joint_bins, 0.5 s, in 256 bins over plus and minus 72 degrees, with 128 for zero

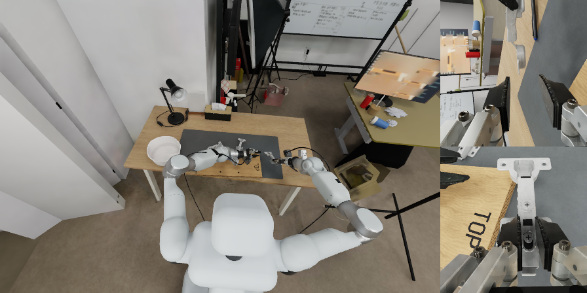R joints 21 20 -62 85 98 -38 -12, 625 -291 101, 53 46 -71, 36 -88 -31, 16. L joints -26 -76 89 -62 -9 -24 -7, 665 -185 110, 36 -88 -32, -25 24 -94, 27. Camera -124 51 1162, 62 3 -79, 7 -100 2

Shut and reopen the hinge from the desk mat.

130 128 126 128 129 129 128 0 128 128 128 128 128 128 128 67
